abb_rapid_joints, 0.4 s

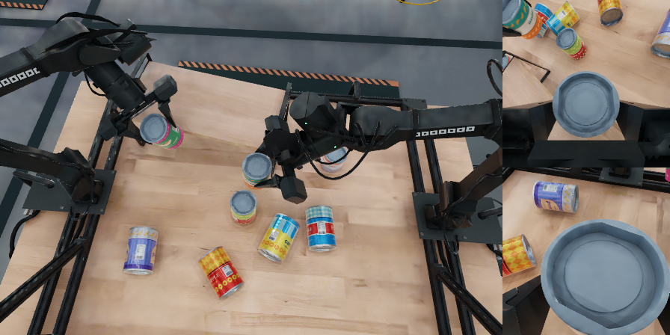R joints -8 96 70 -13 -17 -14, 14 19 196, -19 78 -60, 97 25 0, 61. L joints 49 68 63 -74 35 -72, 87 240 211, -27 -53 -81, -48 80 -36, 63. Camera -283 20 810, 45 2 -89, 7 -100 2
T_ROB_R: MoveAbsJ [-7.6,96.4,70.1,-13.2,-16.9,-14.0], vmax, fine, tool0;
T_ROB_R: g_MoveTo 61.0;
T_ROB_L: MoveAbsJ [48.8,68.1,63.0,-73.6,35.2,-71.5], vmax, fine, tool0;
T_ROB_L: g_MoveTo 63.5;

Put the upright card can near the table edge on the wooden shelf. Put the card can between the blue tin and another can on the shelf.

T_ROB_R: MoveAbsJ [-13.0,100.8,77.6,-16.9,-20.0,-16.7], vmax, fine, tool0;
T_ROB_R: g_MoveTo 50.2;
T_ROB_L: MoveAbsJ [58.3,69.2,64.8,-72.9,37.1,-81.9], vmax, fine, tool0;
T_ROB_L: g_MoveTo 52.3;
